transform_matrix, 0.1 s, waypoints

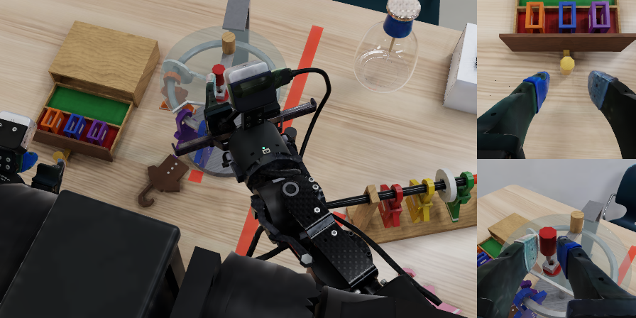R 329 69 218, 76 62 -17, 63 -78 -2, 15. L 225 296 52, 75 2 -67, 2 -100 0, 36. Camera -49 -77 800, 43 14 -89, 31 -95 0
right matrix: 0.147 0.630 0.762 0.329 0.096 -0.776 0.623 0.069 0.984 -0.018 -0.175 0.218; gripper: 0.015
left matrix: 0.666 0.022 0.745 0.225 0.012 -1.000 0.019 0.296 0.745 -0.004 -0.667 0.052; gripper: 0.036

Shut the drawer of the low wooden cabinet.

right matrix: 0.136 0.631 0.764 0.331 0.113 -0.776 0.620 0.068 0.984 0.002 -0.177 0.220; gripper: 0.000
left matrix: 0.667 0.015 0.745 0.225 0.002 -1.000 0.017 0.295 0.745 -0.010 -0.667 0.052
